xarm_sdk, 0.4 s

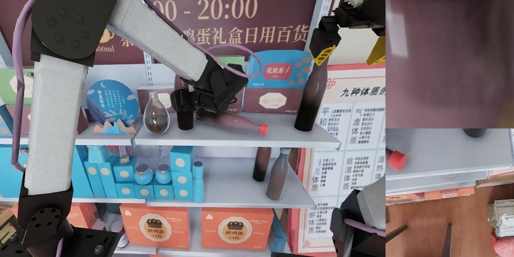R 278 -299 258, 46 -1 -89, -1 -100 0, 94. L 402 70 131, 77 61 -19, 62 -78 1, 60. Camera -152 -37 311, 87 13 -47, 13 -99 -3
right.set_servo_cartesian([278.5, -299.4, 258.5, 179.8, -27.3, -0.4])
right.set_gripper_position(850)
left.set_servo_cartesian([401.9, 69.6, 131.0, 177.5, -78.7, 40.9])
left.set_gripper_position(544)

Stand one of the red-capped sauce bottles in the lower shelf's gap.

right.set_servo_cartesian([278.5, -299.4, 258.5, 179.9, -27.3, -0.4])
left.set_servo_cartesian([398.8, 76.4, 164.4, 139.6, -83.3, 81.8])
left.set_gripper_position(173)
